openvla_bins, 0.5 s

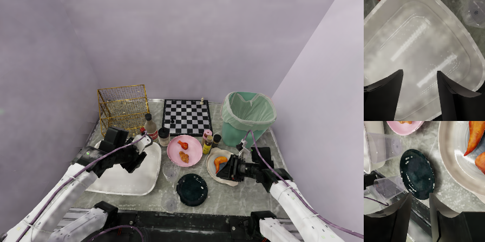R 179 241 705, -66 9 75, 71 42 57, 26. L -205 171 685, 32 16 93, 67 66 -34, 51. Camera 809, 3 -63 -77

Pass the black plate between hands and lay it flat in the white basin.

124 144 133 124 121 131 78 128 128 128 128 128 128 153
